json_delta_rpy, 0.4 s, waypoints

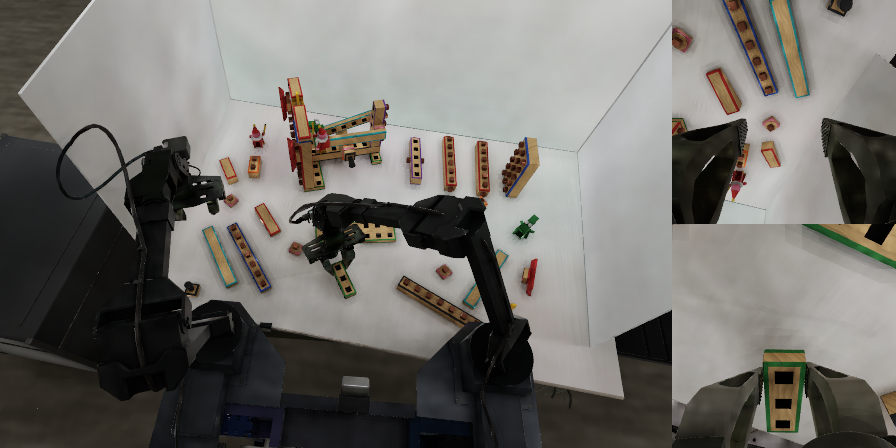R 215 47 54, -24 -14 -96, 48 -88 1, 31. L 230 352 261, 16 4 -99, -29 96 -1, 55. Camera -197 31 996, 50 3 -87, 7 -100 1

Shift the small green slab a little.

{"right": {"position": {"x": 1.0, "y": 2.8, "z": -10.4}, "rotation": {"roll": 0.5, "pitch": -0.2, "yaw": -0.1}, "grip": 0.00}, "left": {"position": {"x": -0.2, "y": -0.1, "z": -0.1}, "rotation": {"roll": 0.1, "pitch": 0.0, "yaw": 0.0}}}
